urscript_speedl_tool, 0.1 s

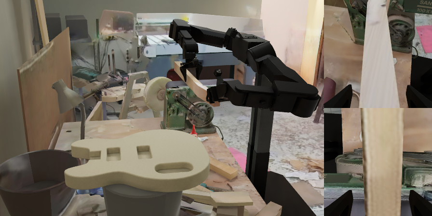R 157 489 1783, 4 96 -26, -98 0 -18, 61. L 236 497 1493, -29 54 79, 94 -2 35, 61. Camera 803, 0 34 94, 100 0 0

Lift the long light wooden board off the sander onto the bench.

speedl(in_tool([0.000, 0.000, 0.000, 0.00, 0.00, 0.00]), a=5) # right
rq_move(98) # right
speedl(in_tool([0.000, 0.005, 0.000, -0.03, 0.00, 0.02]), a=5) # left
rq_move(97) # left
